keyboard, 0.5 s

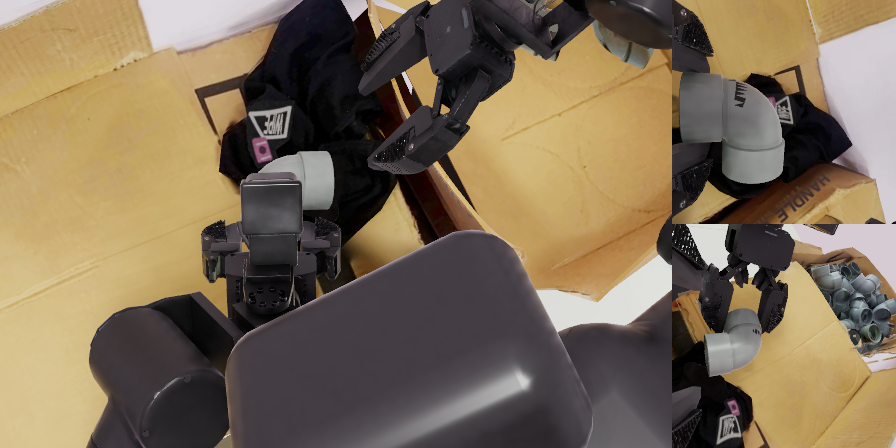R 21 933 339, -67 66 -33, -7 39 92, 82. L -65 1036 276, -6 77 63, 100 4 4, 57. Camera 1149, 0 97 26, 100 0 0

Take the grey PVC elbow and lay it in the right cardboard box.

L> a4 r45 w11 i7 e13 j11 x14
